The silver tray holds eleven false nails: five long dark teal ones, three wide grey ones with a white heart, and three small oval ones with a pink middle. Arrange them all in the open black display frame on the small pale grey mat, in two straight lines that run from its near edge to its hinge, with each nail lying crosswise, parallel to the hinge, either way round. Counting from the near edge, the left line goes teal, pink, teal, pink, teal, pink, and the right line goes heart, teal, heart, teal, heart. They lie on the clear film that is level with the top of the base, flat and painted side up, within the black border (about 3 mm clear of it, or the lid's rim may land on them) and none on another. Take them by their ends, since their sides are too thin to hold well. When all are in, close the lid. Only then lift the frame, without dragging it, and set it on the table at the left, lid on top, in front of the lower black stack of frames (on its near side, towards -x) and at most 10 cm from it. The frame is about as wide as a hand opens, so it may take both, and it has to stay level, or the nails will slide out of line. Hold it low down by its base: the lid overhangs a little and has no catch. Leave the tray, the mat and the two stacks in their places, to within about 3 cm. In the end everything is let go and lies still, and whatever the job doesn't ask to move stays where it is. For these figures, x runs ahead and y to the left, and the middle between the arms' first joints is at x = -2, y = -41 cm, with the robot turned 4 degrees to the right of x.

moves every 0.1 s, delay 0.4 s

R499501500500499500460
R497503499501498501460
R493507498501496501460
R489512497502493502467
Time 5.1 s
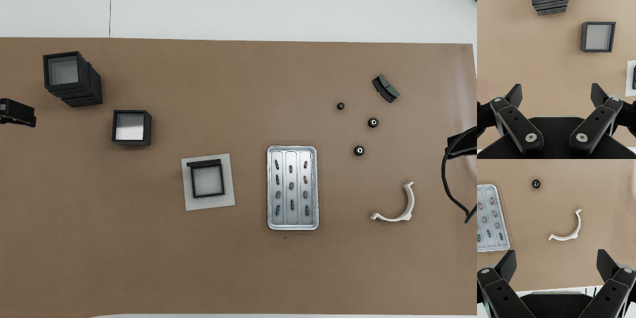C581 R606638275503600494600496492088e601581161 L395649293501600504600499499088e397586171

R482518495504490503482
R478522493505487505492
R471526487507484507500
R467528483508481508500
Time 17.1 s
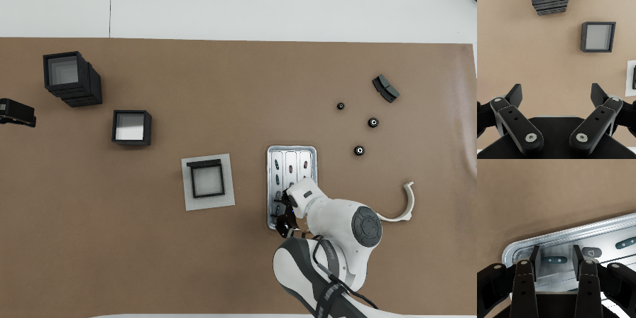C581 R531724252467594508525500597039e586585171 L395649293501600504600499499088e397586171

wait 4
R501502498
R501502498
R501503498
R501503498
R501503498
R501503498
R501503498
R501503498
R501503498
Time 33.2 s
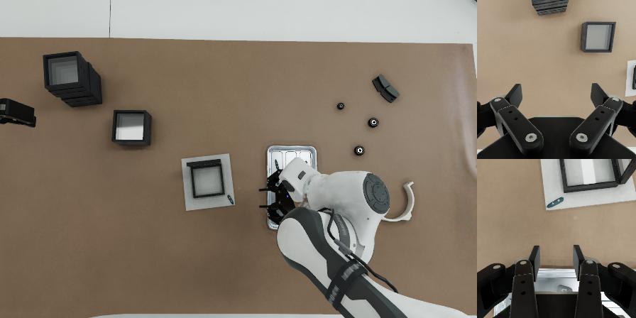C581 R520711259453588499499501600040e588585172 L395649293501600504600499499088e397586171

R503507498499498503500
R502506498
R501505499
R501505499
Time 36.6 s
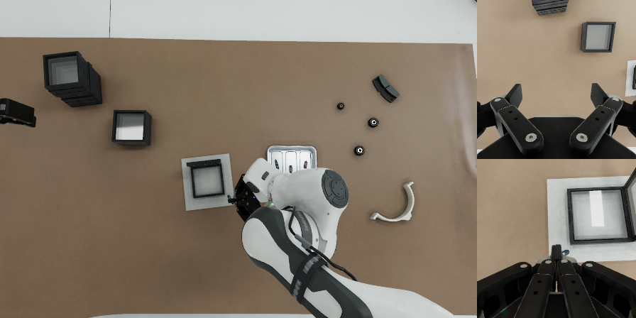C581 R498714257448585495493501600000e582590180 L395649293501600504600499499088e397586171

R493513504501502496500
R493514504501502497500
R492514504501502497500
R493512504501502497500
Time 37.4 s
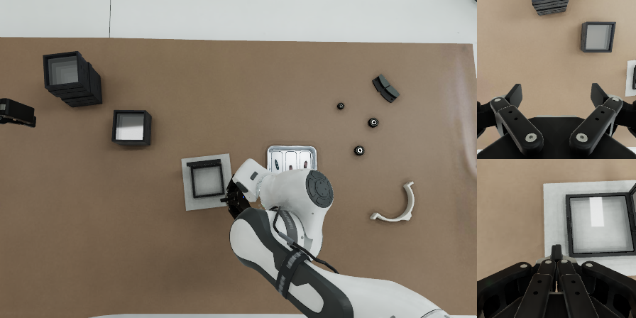C581 R494718258449586495493501600000e579592184 L395649293501600504600499499088e397586171

R498505502500502497500
R498504502
R498504502
R499503502
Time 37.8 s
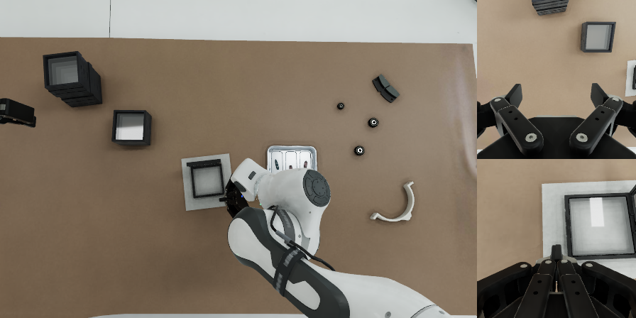C581 R493719258449586495492501600000e579593185 L395649293501600504600499499088e397586171

hold
hold
hold
hold
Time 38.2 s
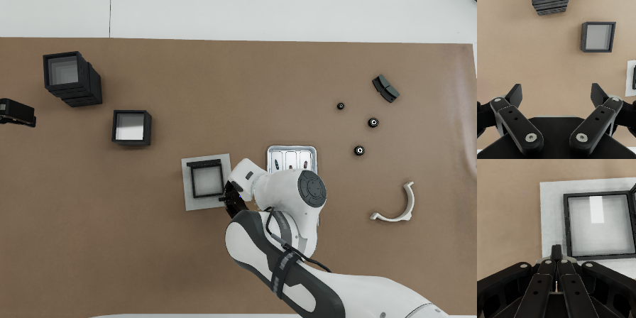C581 R493720259451587496494501600000e578593185 L395649293501600504600499499088e397586171

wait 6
R501502499
R500505499
R500505499
R500507499
R500509499
R500509500
R500508499
R500506500
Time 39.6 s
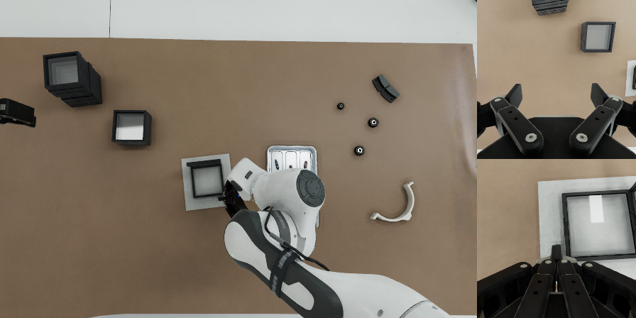C581 R492720259451587496494501600000e578594186 L395649293501600504600499499088e397586171

R499505500
R499504500
R499503500
R499503500
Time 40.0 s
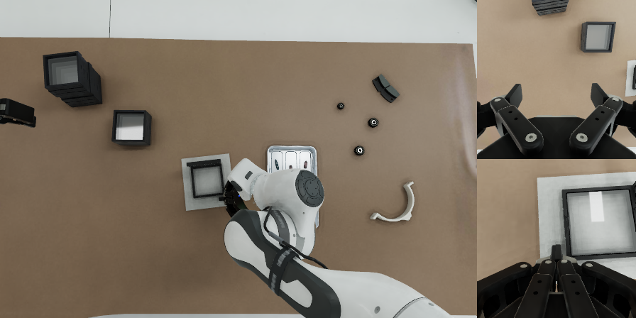C581 R493722259451587496495501600000e578594187 L395649293501600504600499499088e397586171

R499503500
R499502500
hold
hold
hold
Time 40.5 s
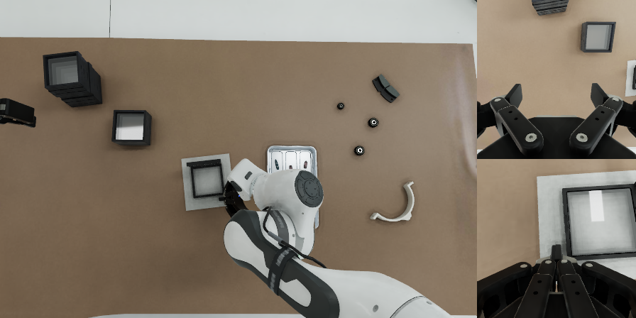C581 R493723259451587496495501600000e577595187 L395649293501600504600499499088e397586171

hold
hold
hold
hold
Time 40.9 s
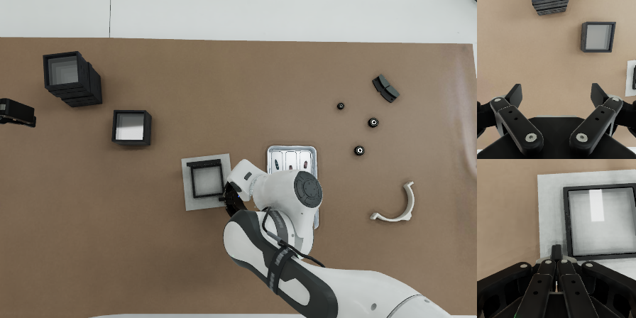C581 R493723259452587496494501600000e577595187 L395649293501600504600499499088e397586171

hold
hold
hold
R501500500
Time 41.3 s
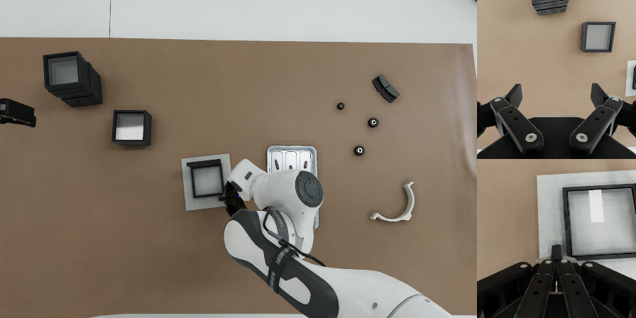C581 R493723259451587496494501600000e577595187 L395649293501600504600499499088e397586171

R502501500
R503501500
R504501500
R505501500
R507501500
R507501499
R508501498
R508501497
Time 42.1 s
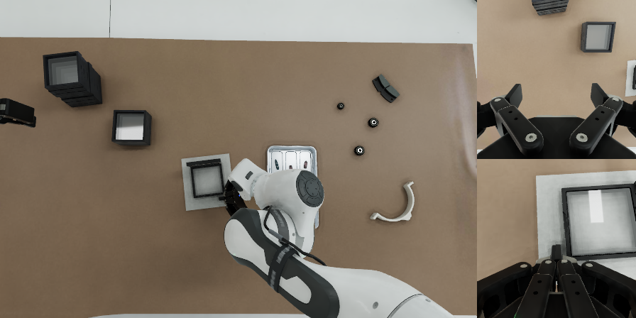C581 R493723259451587497494501600000e578595187 L395649293501600504600499499088e397586171

R508501496
R507501495
R507501494
R506501494
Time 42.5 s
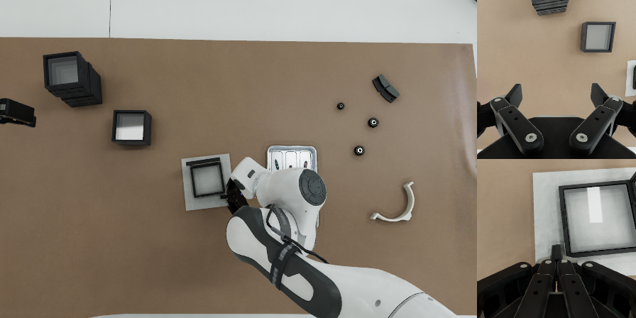C581 R494723260450587497495500600000e578595188 L395649293501600504600499499088e397586171

R506501493
R505501493
R505501493
R505500493
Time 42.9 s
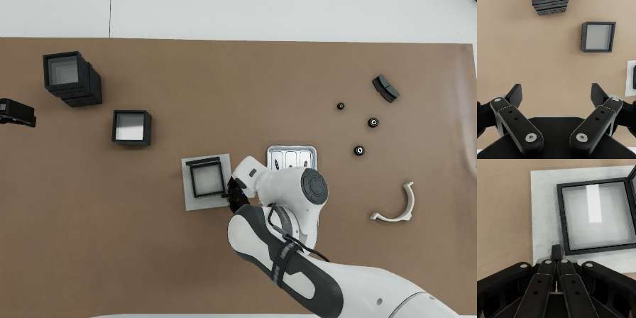C581 R495723261450587497495500600000e578595188 L395649293501600504600499499088e397586171

R504499495
R504499495
R504498495
R504498496
R503498496
R502498498
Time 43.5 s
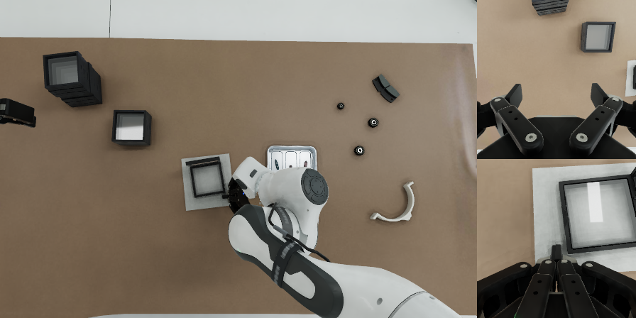C581 R495724260450587497495501600000e578595188 L395649293501600504600499499088e397586171

hold
hold
R499499502
R498499502
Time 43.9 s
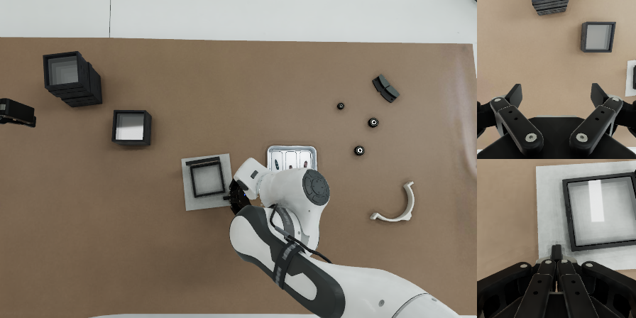C581 R496724259451587496494501600001e579594187 L395649293501600504600499499088e397586171

R498499502
R498499502
R498499502
R499499502
R499499502
R499499502
R499500502
R499500502
R499500502
R499498502
R499497502
R499495501
R499493500
R500492500
R500491499
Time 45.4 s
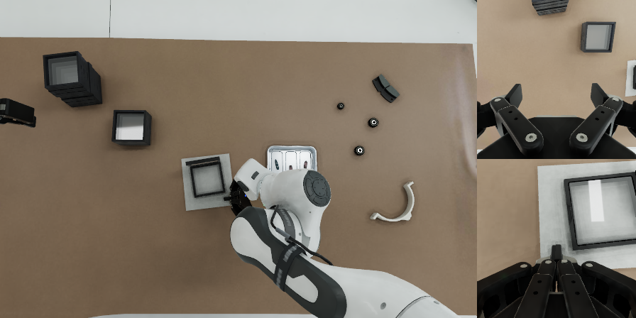C581 R496723259451587496494501600000e579594186 L395649293501600504600499499088e397586171

R503492498499500500539
R505494498499500501539
R509497498499500501539
R511499497499500501527
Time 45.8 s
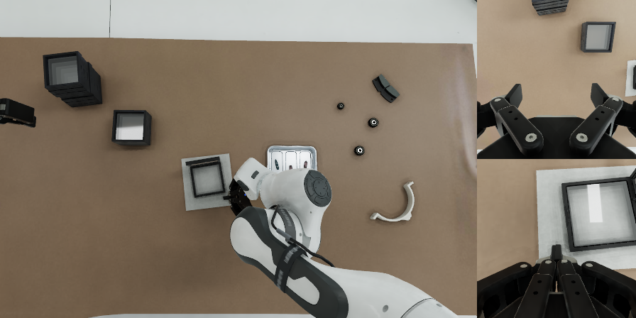C581 R496721260450587497494500600001e579593186 L395649293501600504600499499088e397586171

R513501495499500502515
R511501494
R511501492
R510501492
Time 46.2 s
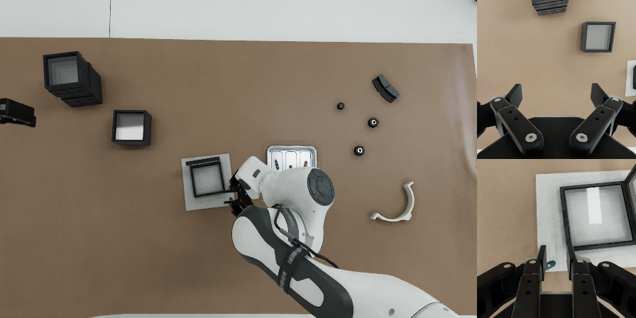C581 R497719261449586497494500600037e580593185 L395649293501600504600499499088e397586171

R508500492
R506500492
R505500492
R504500493
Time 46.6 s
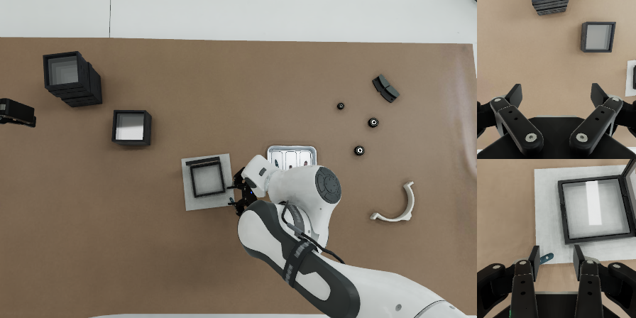C581 R499720261448586497494500600040e581593185 L395649293501600504600499499088e397586171

R504500493
R504500494
R503500496
R501499498
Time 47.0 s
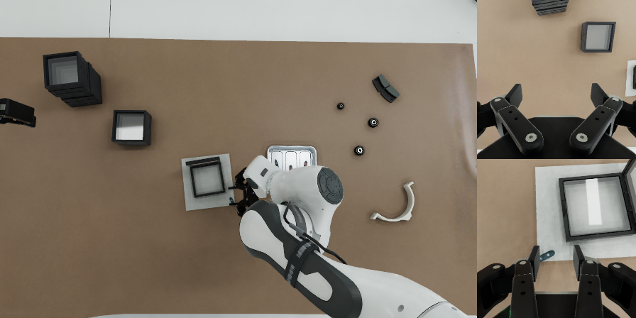C581 R499720260448585497494500600040e581592185 L395649293501600504600499499088e397586171

hold
hold
hold
hold
